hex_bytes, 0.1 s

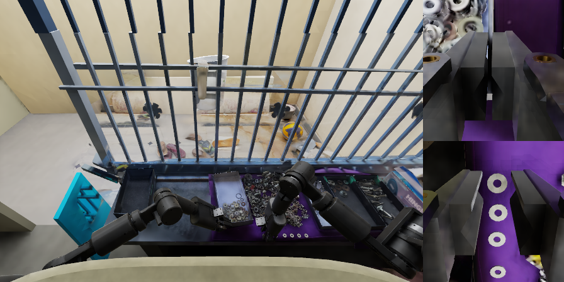R 221 780 288, 0 100 1, 0 -1 100, 18. L 69 770 323, 64 77 9, 13 0 -99, 3. Base. Camera 812, 0 68 73, 100 0 0

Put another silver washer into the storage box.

7FD7FF811800800800BE0800800800800800800FFF800800800
